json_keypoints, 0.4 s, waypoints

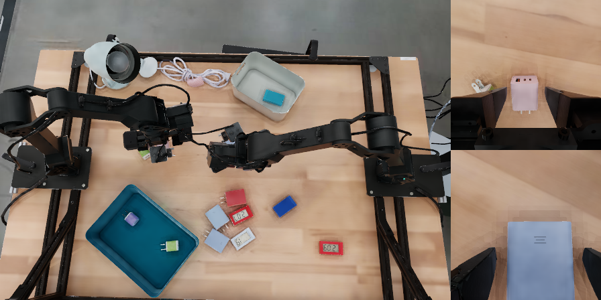R 63 -18 28, 41 22 -88, 46 -89 0, 65. L 71 193 26, 0 0 -100, 17 -98 0, 53. Camera -229 -3 999, 28 1 -96, 2 -100 -1
{"right": {"points": [13.4, -44.6, 133.7, 43.5, 19.2, 27.8, 82.7, -55.8, 27.5]}, "left": {"points": [71.1, 192.8, 145.6, 77.9, 156.4, 25.7, 65.0, 228.7, 25.5]}}

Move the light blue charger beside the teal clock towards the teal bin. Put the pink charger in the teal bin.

{"right": {"points": [13.6, -44.4, 127.8, 43.3, 19.4, 21.7, 83.0, -55.9, 21.6]}, "left": {"points": [71.1, 192.9, 140.0, 77.8, 156.5, 19.9, 64.8, 229.5, 20.0]}}
